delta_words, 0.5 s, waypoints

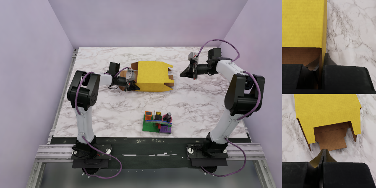R 248 711 524, -89 39 22, 24 -1 97, 0. L -12 801 485, 96 27 -4, -4 0 -100, 2. Camera 848, 0 88 48, 100 0 0

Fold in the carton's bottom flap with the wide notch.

R left 51 down 14 near 13 cw 2 tipright 1 L down 2 away 2 tipleft 1 close 2
